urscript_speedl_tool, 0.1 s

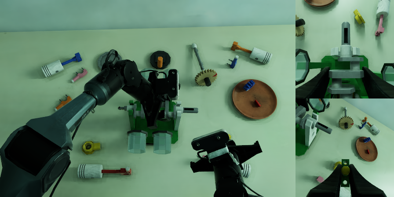R 180 681 213, 12 63 77, 89 -41 19, 13. L 43 729 325, 51 86 -3, -4 -1 -100, 57. Camera 855, -1 90 44, 100 1 0

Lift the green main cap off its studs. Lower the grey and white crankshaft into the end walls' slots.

speedl(in_tool([0.000, 0.000, 0.000, 0.00, 0.00, 0.00]), a=5) # right
rq_move(255) # right
speedl(in_tool([0.000, 0.000, 0.000, 0.00, 0.00, 0.00]), a=5) # left
rq_move(212) # left
